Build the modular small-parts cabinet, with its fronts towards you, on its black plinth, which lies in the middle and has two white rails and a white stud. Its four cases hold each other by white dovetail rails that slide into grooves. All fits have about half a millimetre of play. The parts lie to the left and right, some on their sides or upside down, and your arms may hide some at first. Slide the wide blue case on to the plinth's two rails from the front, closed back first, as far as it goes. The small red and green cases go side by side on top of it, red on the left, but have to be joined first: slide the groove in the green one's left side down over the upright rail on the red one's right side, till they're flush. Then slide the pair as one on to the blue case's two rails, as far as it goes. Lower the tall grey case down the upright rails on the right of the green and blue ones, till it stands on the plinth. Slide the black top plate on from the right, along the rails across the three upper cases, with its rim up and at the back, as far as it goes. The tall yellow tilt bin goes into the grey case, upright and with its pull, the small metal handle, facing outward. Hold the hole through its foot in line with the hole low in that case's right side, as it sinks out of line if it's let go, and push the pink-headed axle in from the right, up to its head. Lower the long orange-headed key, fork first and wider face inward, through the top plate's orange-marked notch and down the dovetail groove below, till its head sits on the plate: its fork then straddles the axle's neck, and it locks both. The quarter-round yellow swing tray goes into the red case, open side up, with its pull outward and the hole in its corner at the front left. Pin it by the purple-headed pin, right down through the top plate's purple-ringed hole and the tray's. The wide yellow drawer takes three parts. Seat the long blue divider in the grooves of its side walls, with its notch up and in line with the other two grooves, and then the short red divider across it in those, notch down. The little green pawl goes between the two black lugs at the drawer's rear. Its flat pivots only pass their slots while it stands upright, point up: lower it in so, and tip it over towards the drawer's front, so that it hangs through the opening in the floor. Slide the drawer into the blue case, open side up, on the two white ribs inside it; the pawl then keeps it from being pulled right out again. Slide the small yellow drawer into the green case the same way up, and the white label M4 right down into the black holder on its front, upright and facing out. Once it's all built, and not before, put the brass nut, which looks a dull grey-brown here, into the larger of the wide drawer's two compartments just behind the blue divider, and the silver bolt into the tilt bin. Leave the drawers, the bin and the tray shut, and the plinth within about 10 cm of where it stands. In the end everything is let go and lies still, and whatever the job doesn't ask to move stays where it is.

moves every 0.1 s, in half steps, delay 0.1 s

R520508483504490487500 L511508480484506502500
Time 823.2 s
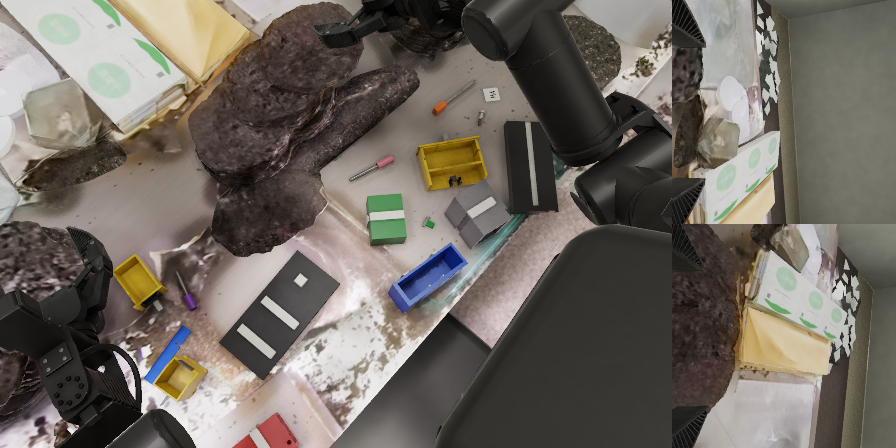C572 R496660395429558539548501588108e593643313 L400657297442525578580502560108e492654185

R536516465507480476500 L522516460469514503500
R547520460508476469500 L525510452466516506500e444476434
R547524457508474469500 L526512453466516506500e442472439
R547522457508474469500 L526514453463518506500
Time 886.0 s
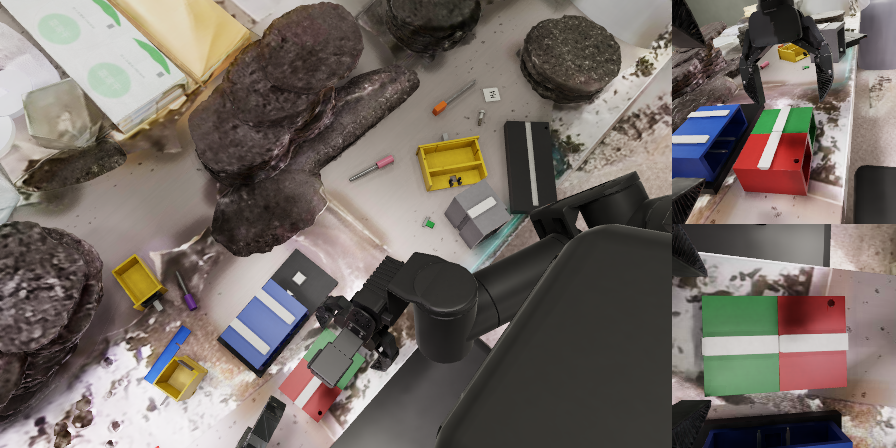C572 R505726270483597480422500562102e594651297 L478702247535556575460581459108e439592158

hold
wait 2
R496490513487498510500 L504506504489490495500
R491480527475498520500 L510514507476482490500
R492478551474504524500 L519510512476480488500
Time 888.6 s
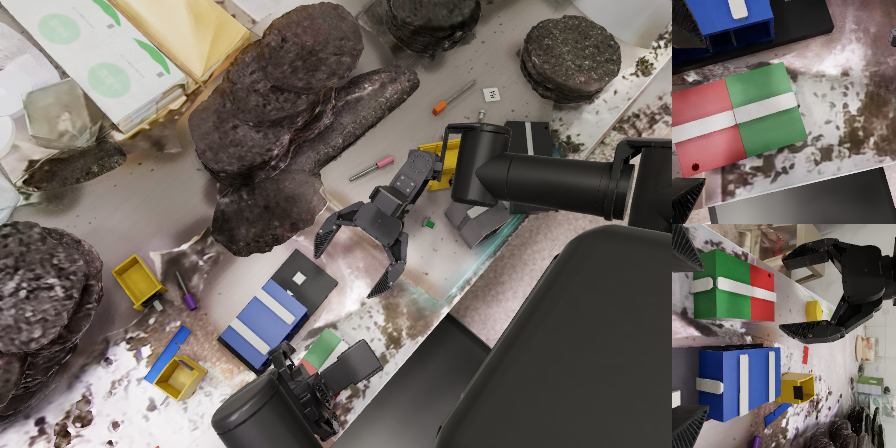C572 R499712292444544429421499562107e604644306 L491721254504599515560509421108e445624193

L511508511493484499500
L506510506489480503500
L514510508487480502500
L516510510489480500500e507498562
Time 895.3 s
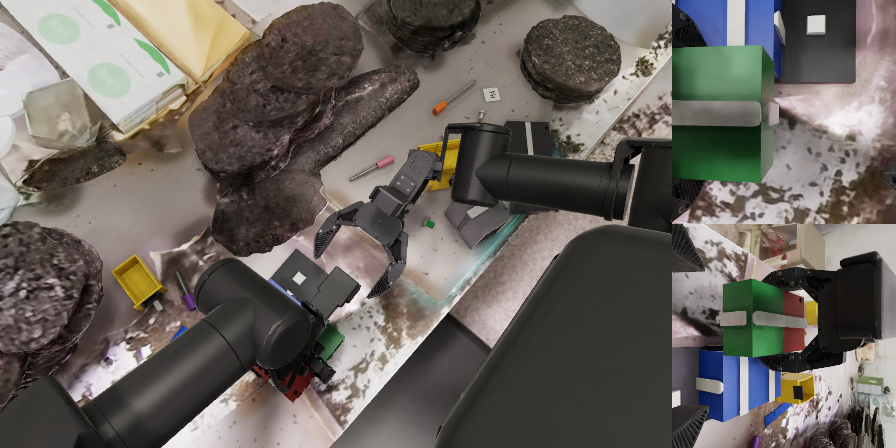C572 R499712292444544429421499562107e604644306 L486724265500600499578500437088e445612223

hold
hold
L499502501
L499502504
L497500503
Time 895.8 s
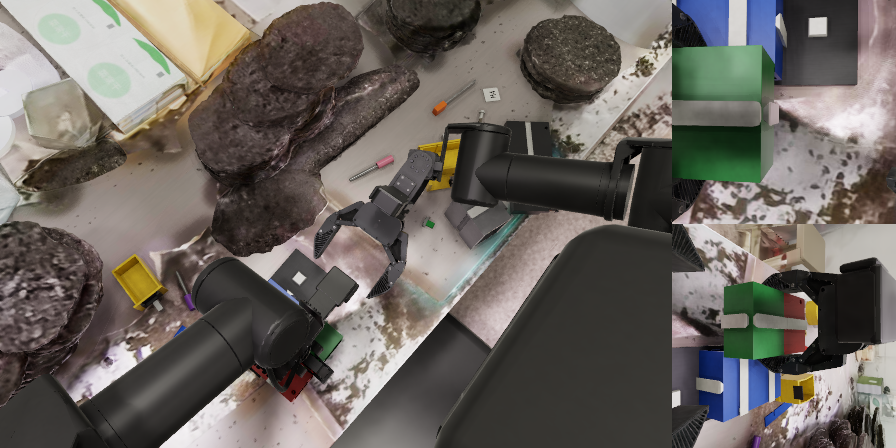C572 R499712292444544429421499562107e604644306 L485724265500600499578500437088e445611224

hold
L494500503
L492500506
L489500509
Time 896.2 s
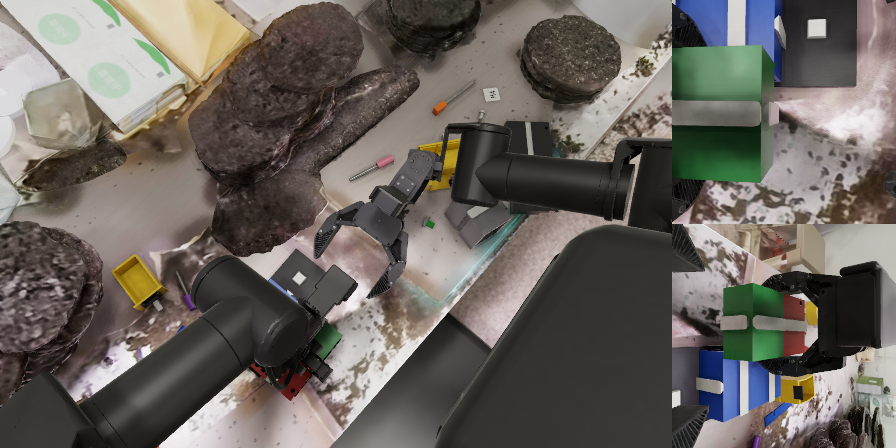C572 R499712292444544429421499562107e604644306 L485723266500600499578499437088e445611224

L486500512
L482502513
L485502510
hold
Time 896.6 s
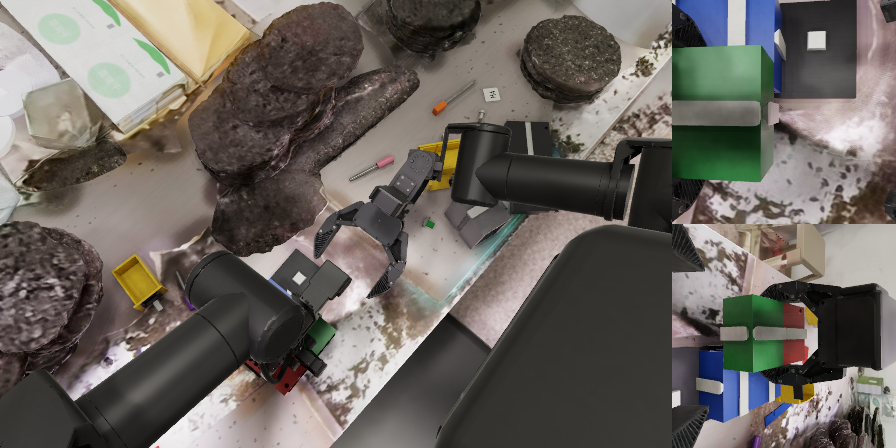C572 R499712292444544429421499562107e604644306 L483724268500600499578500437088e444610225

hold
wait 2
L492500506500500500509
L483500512
L479500516
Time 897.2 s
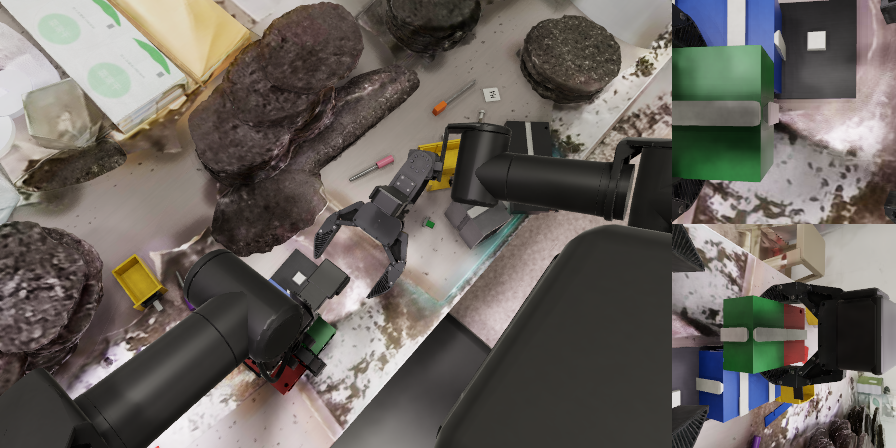C572 R499712292444544429421499562107e604644306 L481724269500600499578499437088e444609225

L483500512
L487500510
L487500510
L486500512
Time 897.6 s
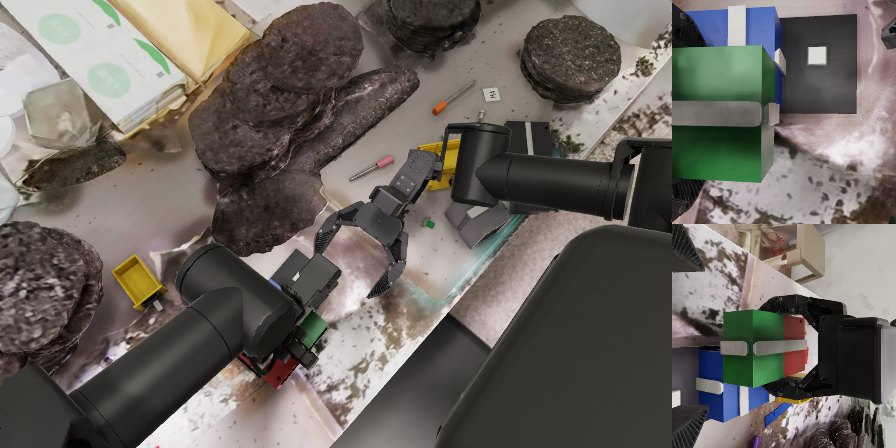C572 R499712292444544429421499562107e604644306 L479724271500600499578499437088e444608226

L486500512
L492500506
L496500504
L499500501
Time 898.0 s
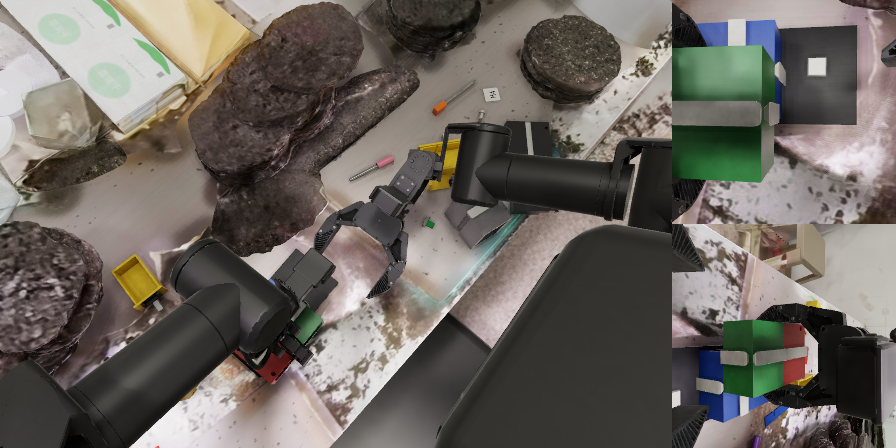C572 R499712292444544429421499562107e604644306 L477724272500600499578500437088e444607226

hold
hold
L499500501500500500514
L499500501500500500505
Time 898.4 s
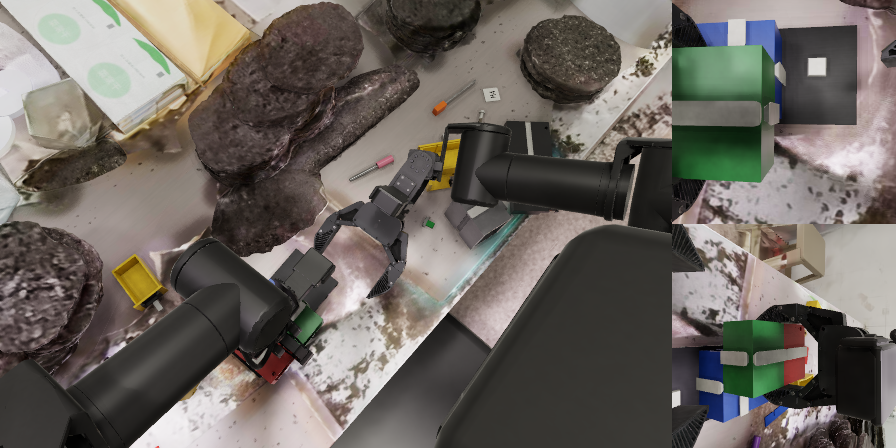C572 R499712292444544429421499562107e604644306 L477724272500600499578500437090e444607226

hold
hold
hold
hold
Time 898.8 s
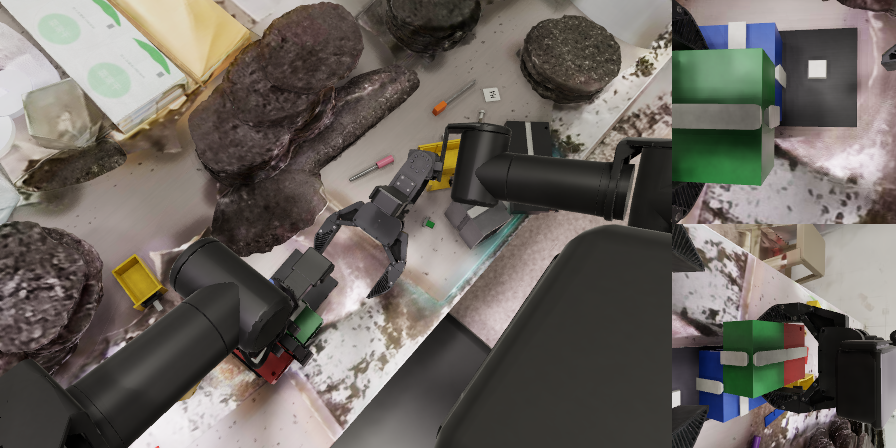C572 R499712292444544429421499562107e604644306 L477724272500600499578500437094e444607227

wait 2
L489500509
L478500517
L473498519
L476498516
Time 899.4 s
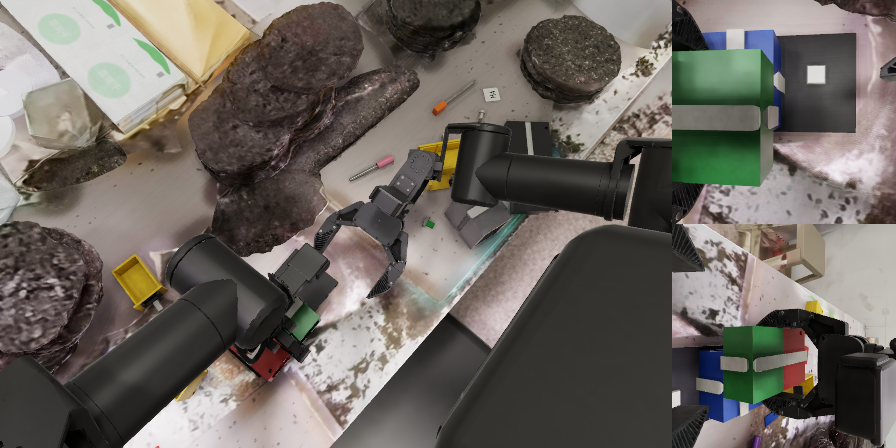C572 R499712292444544429421499562107e604644306 L474724275500600499578499437094e444606228

L480500514
L480500514
L483500512
L485500510e501506499
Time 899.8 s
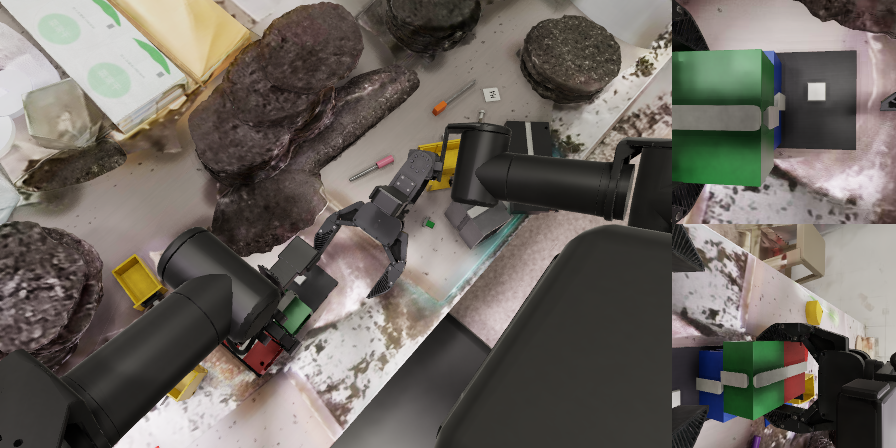C572 R499712292444544429421499562107e604644306 L471724277500600499578499437094e444605228

L489500509e501508496
L490498507
L489498509
L489498509
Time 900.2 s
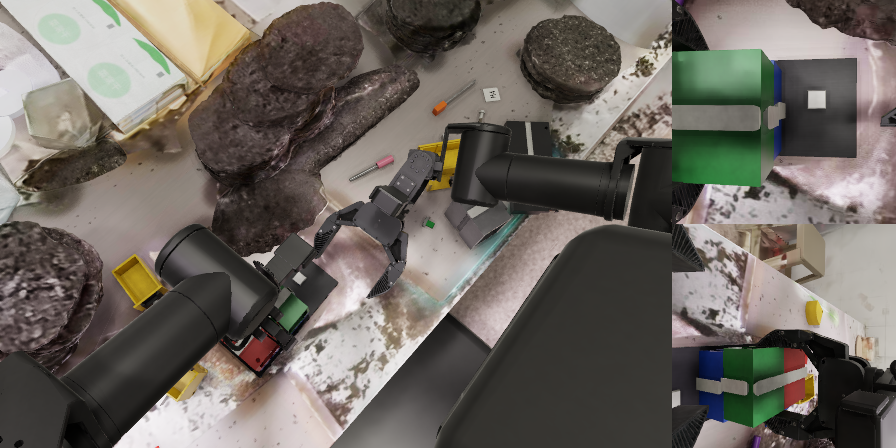C572 R499712292444544429421499562107e604644306 L470724278500600499578499437094e445606228

L492500506
L494500503
L494500503
L494500503
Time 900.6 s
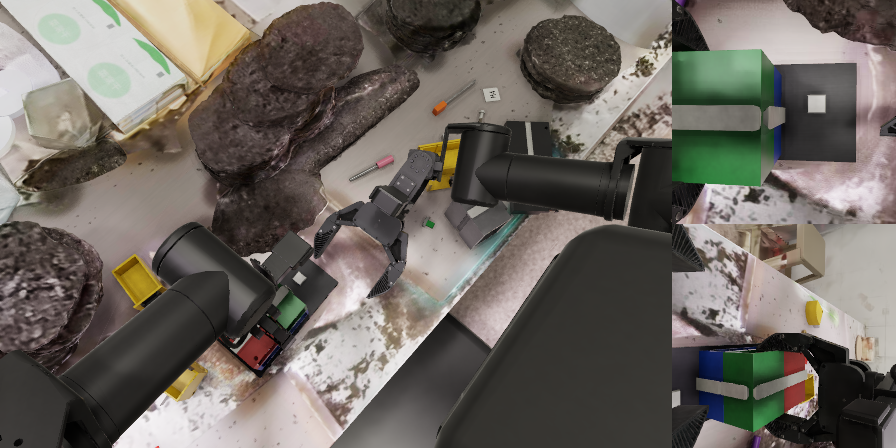C572 R499712292444544429421499562107e604644306 L469724279500600499578499437094e445605229

L494500503
L496500501
L496500501
L497500503
L497500503
L496500501
L496498501
L497498503
L497500503
L497500503501498501508
L496500501501498501508
L499498501500500500506
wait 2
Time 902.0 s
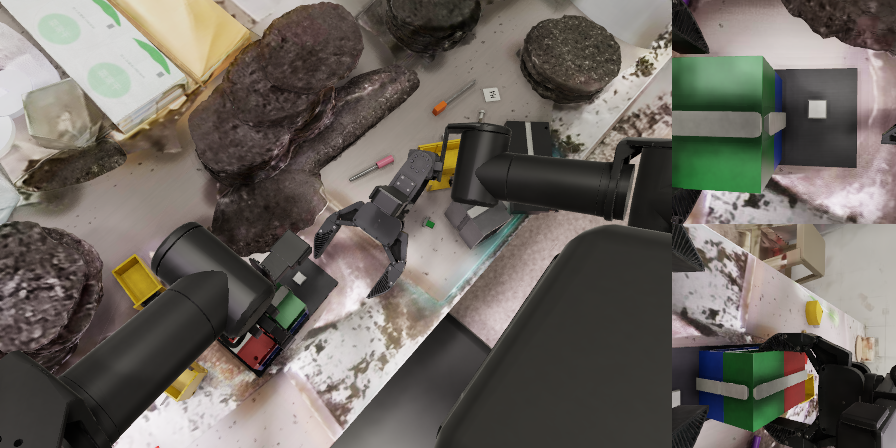C572 R499712292444544429421499562107e604644306 L468723279500600499578500437102e445605229

hold
hold
L503484497
L503470500
L501438504
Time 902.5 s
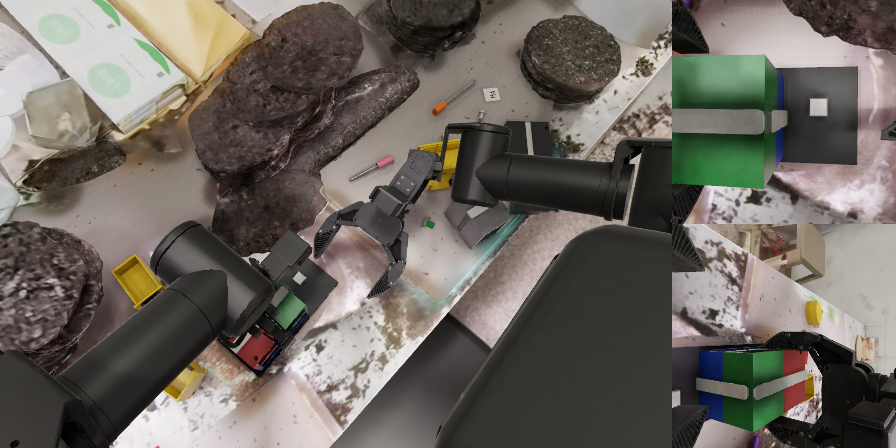C572 R499712292444544429421499562107e604644306 L469721279500600499578499437102e444603228

L501414504
L499440507
L500480506
hold
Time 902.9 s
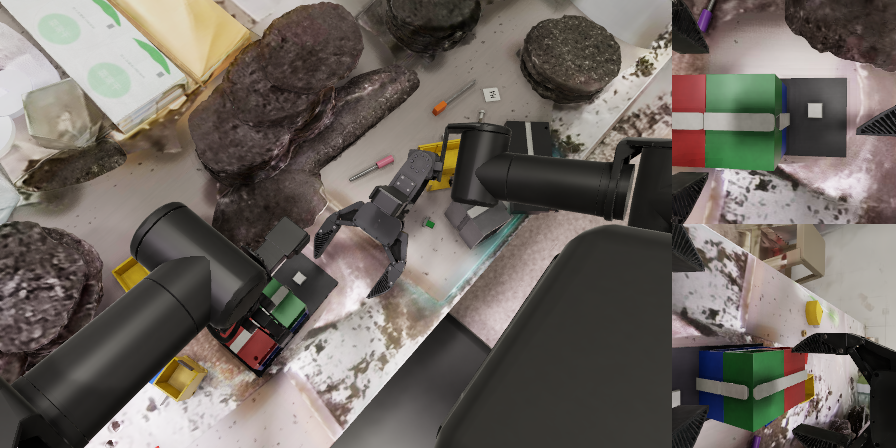C572 R499712292444544429421499562107e604644306 L468710280499600499578500437102e441598227

hold
hold
hold
hold
hold
